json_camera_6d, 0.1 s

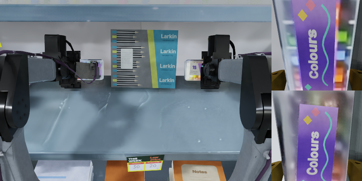R 262 -73 869, 15 -8 99, 1 100 8, 74. L -210 -75 872, 14 -9 99, 0 100 9, 74. Camera 510, 0 -80 -60
{"right": {"position": [0.262, -0.073, 0.869], "rotation": [0.989, 0.006, -0.148, 0.006, 0.997, 0.083], "gripper": 0.074}, "left": {"position": [-0.210, -0.075, 0.872], "rotation": [0.990, 0.014, -0.142, -0.002, 0.996, 0.086], "gripper": 0.074}}

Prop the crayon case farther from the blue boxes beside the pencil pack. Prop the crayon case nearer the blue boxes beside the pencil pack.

{"right": {"position": [0.262, -0.073, 0.874], "rotation": [0.990, 0.017, -0.139, -0.006, 0.997, 0.079], "gripper": 0.033}, "left": {"position": [-0.211, -0.072, 0.872], "rotation": [0.990, 0.008, -0.138, 0.003, 0.997, 0.074], "gripper": 0.033}}
